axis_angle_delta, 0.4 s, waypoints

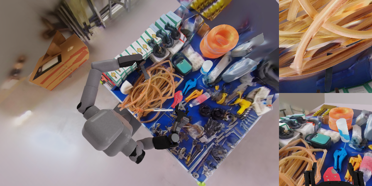R 466 -318 297, 93 27 -26, 28 -96 -1, 70. L 527 191 105, 2 -1 -100, -94 35 -2, 34. Camera 231 -52 1217, 10 9 -99, 65 -76 0

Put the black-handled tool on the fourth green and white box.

left position: -0.5 0.9 -9.4; rotation: 0.39 0.01 -0.92 5.6; gripper: 3.3
